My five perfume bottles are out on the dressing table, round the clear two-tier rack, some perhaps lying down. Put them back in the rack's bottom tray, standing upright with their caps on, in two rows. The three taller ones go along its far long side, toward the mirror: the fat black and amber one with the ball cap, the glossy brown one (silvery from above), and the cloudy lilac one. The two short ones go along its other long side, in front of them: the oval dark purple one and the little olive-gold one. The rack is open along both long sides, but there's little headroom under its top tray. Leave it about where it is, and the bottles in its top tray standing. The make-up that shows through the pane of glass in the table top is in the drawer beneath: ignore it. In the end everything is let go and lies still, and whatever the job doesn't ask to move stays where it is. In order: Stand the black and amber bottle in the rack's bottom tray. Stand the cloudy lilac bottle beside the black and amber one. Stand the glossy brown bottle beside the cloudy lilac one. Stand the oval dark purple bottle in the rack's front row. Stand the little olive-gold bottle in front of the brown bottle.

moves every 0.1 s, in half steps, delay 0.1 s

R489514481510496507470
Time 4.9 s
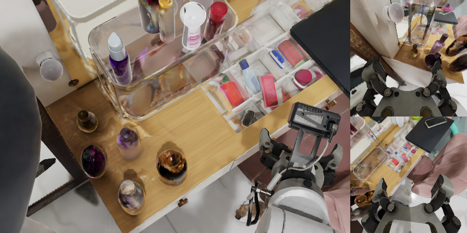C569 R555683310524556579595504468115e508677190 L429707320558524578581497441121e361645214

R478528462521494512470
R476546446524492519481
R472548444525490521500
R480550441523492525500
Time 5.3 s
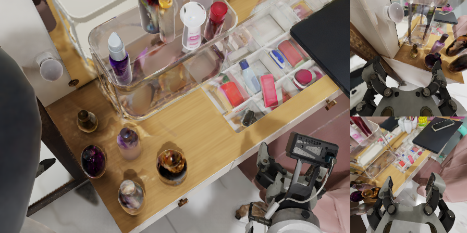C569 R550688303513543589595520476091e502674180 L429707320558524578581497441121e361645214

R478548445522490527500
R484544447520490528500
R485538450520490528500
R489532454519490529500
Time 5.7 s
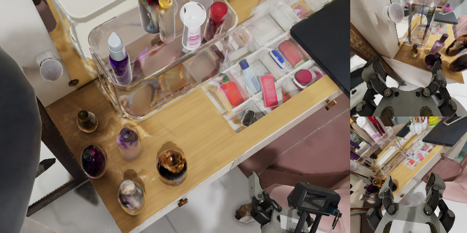C569 R546694293498526596590542490091e498670171 L429707320558524578581497441121e361645214

R488532456518490531500
R490528462515490532500
R491526464513488533500
R489522468508488533500
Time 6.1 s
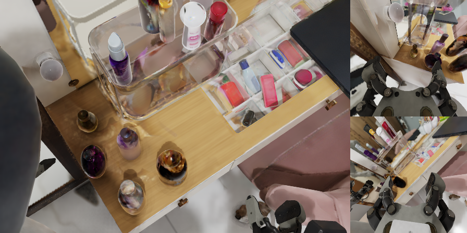C569 R543699285485511598577563505091e502668167 L429707320558524578581497441121e361645214

R487522471505488534500e554484476
R486516475505488536500e559480476
R487518476500488536500
R486514479498488535500
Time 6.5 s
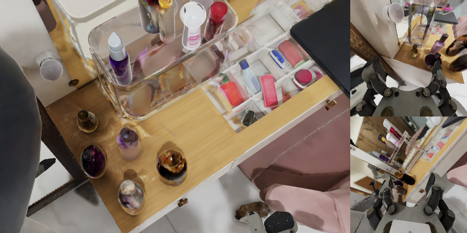C569 R541701281477501597556582513091e511665163 L429707320558524578581497441121e361645214

R487512482496490536500
R485510486493492537500
R486512488490492538500
R485510490488494537500
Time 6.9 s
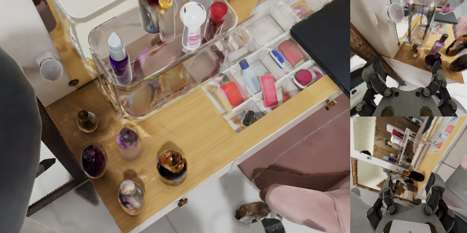C569 R538702278472496596530594513091e518662161 L429707320558524578581497441121e361645214

R486510493485496535500e505492494
R481506497485496535500e501494494
R484500501485496535500
R479502501483496534500
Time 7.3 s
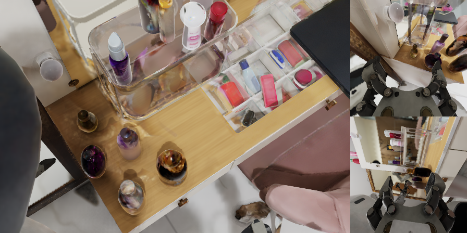C569 R535704278470499595501600501091e520660160 L429707320558524578581497441121e361645214

R480502504481498533500
R478502505480498532500
R478500505480500532500
R479502507478502531500
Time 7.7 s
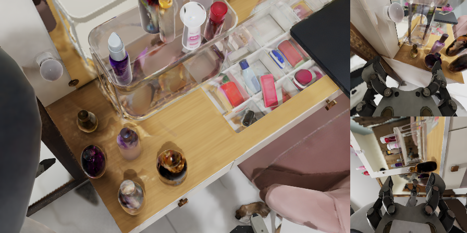C569 R531704279470505595479597488091e521658158 L429707320558524578581497441121e361645214

R478502509478500531500
R477502511476500530500
R478504513475502528500e490500497
R475502514475502528500e487504500
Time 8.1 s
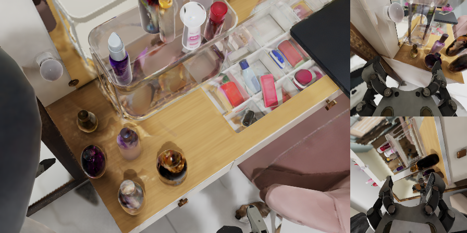C569 R526706281468518593455584469091e521657157 L429707320558524578581497441121e361645214

R477500515477504529500
R476502517475504528500
R475504519473504527500
R474502521476502526500
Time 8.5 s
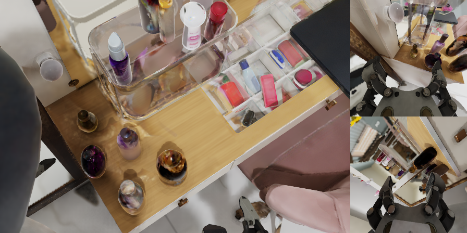C569 R521708283467528590440567457091e519659158 L429707320558524578581497441121e361645214

R473502522474502525500
R472506524472504524500
R471502528474504525500
R468504529474504525500
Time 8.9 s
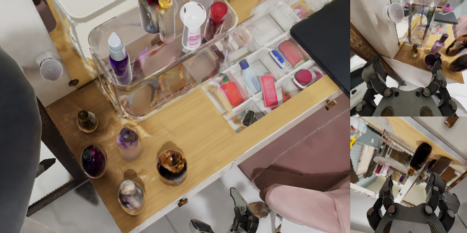C569 R516710287462541583428543446091e515663162 L429707320558524578581497441121e361645214

R469504531474504525500
R466506532474504525500
R471506532476504522500e492528543
R481502524487504513500e520512523
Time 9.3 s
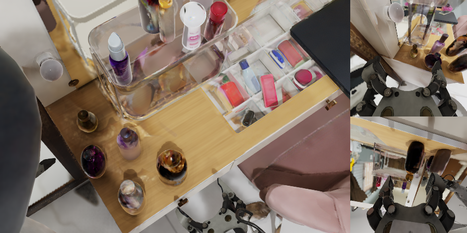C569 R508712292456549575420518442091e510670170 L429707320558524578581497441121e361645214

R485508517487500507500
R485512513487500509500
R483504516491502509500e525504517
R487504513490502506500e541498507
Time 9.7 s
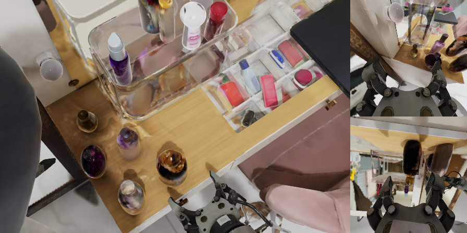C569 R505713295454552572418507443091e512672175 L429707320558524578581497441121e361645214

R493508505492498503500
R495506506494500504500
R494508508492502503500e534496508
R490504511493502505500e545494509
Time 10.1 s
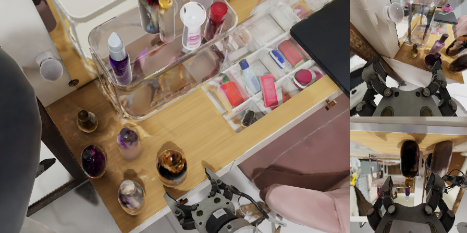C569 R503714297453555569418501443091e517672176 L429707320558524578581497441121e361645214

R496508504495498502500
R501506503
hold
hold
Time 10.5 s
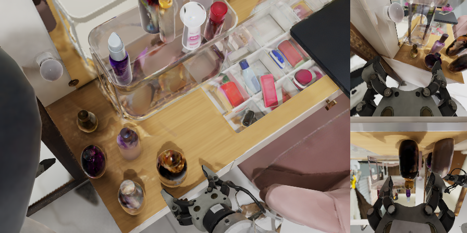C569 R502715297452556568418499442091e521671178 L429707320558524578581497441121e361645214

hold
R488516519
R475532537
R470532543
R472530542e511512541
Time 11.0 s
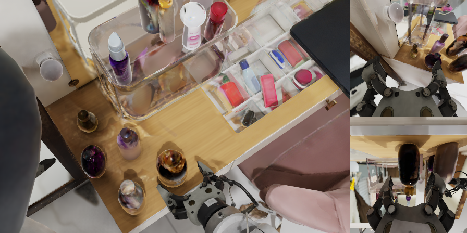C569 R499720302452556567418499442091e521673182 L429707320558524578581497441121e361645214

R485516526e522502524
R491510513
R492510516
R492508512500500500460
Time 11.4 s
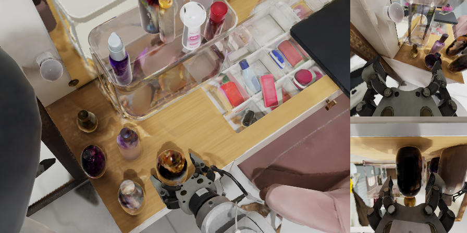C569 R496724307452556567418499442084e522674186 L429707320558524578581497441121e361645214

R496500504499500502460
R499498502500500500460
R499500502500500500460
R499500502500500500460
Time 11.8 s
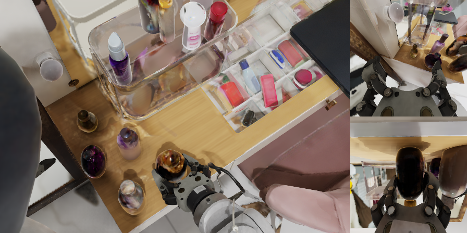C569 R496724307452556567418499442067e522675187 L429707320558524578581497441121e361645214

R500500500500500500460
R500482500
R500466500
R498452504
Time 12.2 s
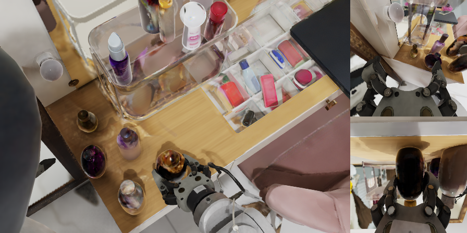C569 R496722307452557566418498442067e522674187 L429707320558524578581497441121e361645214

R499450502e516494495
R499466502e516494495
R501486503
R499494502
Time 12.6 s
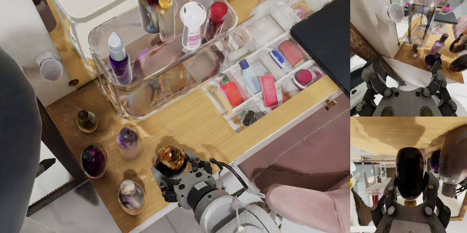C569 R496716307452557567418499442067e523674186 L429707320558524578581497441121e361645214

R499494502
R499494502
R499494502
R499494502
R499496502
hold
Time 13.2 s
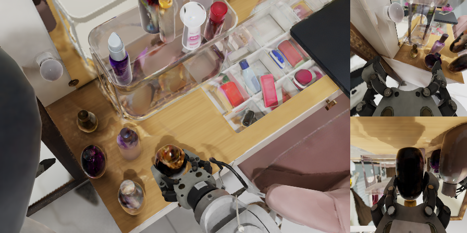C569 R496715307452556567418499442067e524674187 L429707320558524578581497441121e361645214

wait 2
R512500521500504500490
R525498544500508500490
R532498556500512500490
R532498561500516500490
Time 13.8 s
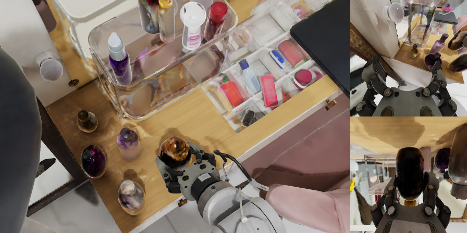C569 R500715314455556569416499446067e523675192 L429707320558524578581497441121e361645214

R534500562500516500490
R534500562500514500490
R537500561500516500490
R534498562501516498490
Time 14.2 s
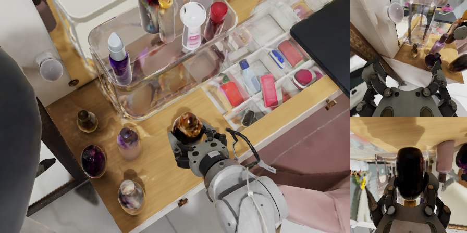C569 R507715327463556574410498457067e522677201 L429707320558524578581497441121e361645214

R531500558500514500490
R527500549500512500490
R522500538500510500490
R516500530500506500490
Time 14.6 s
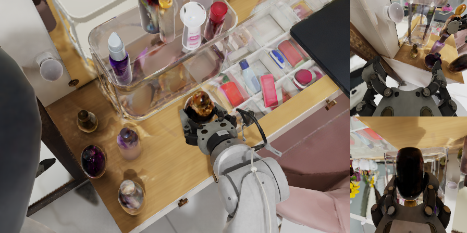C569 R512715336470556577406499465067e521677209 L429707320558524578581497441121e361645214

R513500527500506500490
R513498522
R511500519500504500490
R508500515e488500514
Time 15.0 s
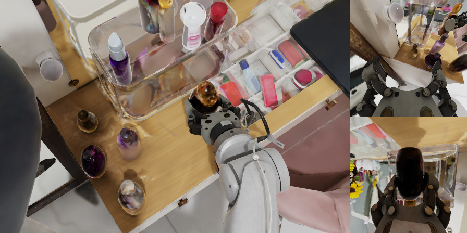C569 R515715341473556578405499468067e520677214 L429707320558524578581497441121e361645214

R507500513
R505500512500502500490
R507502513
R505502512
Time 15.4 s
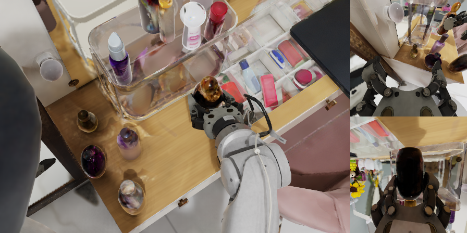C569 R516715343474556578405499469067e519677216 L429707320558524578581497441121e361645214

R503500508
hold
hold
hold
